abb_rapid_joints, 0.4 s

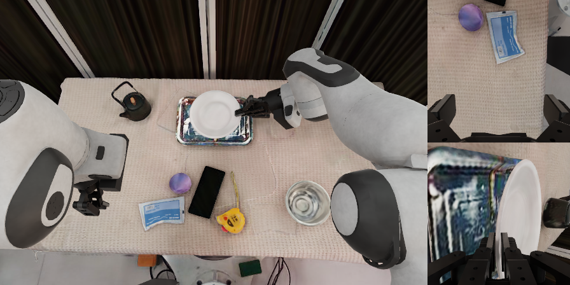R joints 0 44 5 -96 62 119 93, 643 -37 73, -5 81 -59, -3 58 81, 6. L joints 0 -40 1 -153 0 112 44, 330 254 311, -1 -1 -100, -100 -3 1, 85. Camera 206 21 881, 37 3 -93, 7 -100 0
T_ROB_R: MoveAbsJ [0.1,44.1,4.6,-95.5,62.2,118.6,92.8], vmax, fine, tool0;
T_ROB_R: g_MoveTo 5.7;
T_ROB_L: MoveAbsJ [0.5,-40.4,0.8,-152.9,-0.2,111.9,44.0], vmax, fine, tool0;
T_ROB_L: g_MoveTo 84.9;

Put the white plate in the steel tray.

T_ROB_R: MoveAbsJ [0.3,45.3,4.7,-95.1,62.2,119.0,92.1], vmax, fine, tool0;
T_ROB_R: g_MoveTo 0.0;
